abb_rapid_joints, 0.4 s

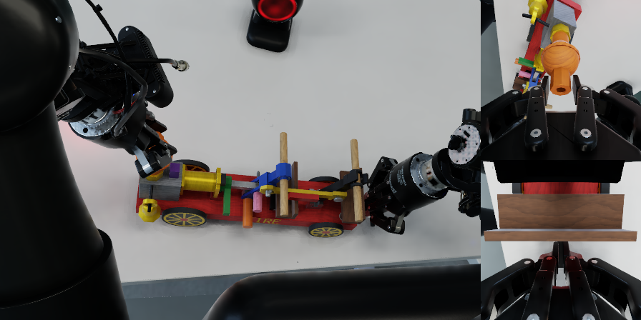R joints 77 -34 -30 93 59 -23 -18, 294 -182 35, 3 25 -97, 99 -11 0, 8. L joints -129 20 84 -104 69 20 -30, 339 163 209, 17 -47 -87, 95 33 1, 33. Camera 3 197 883, 41 -18 -89, -9 -98 16
T_ROB_R: MoveAbsJ [76.9,-34.4,-29.7,92.7,59.1,-22.7,-17.6], vmax, fine, tool0;
T_ROB_R: g_MoveTo 8.2;
T_ROB_L: MoveAbsJ [-129.3,19.9,84.0,-103.5,69.0,19.6,-30.4], vmax, fine, tool0;
T_ROB_L: g_MoveTo 33.3;

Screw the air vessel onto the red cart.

T_ROB_R: g_MoveTo 0.0;
T_ROB_L: MoveAbsJ [-136.6,18.7,72.4,-125.5,25.0,11.7,3.4], vmax, fine, tool0;
T_ROB_L: g_MoveTo 34.9;
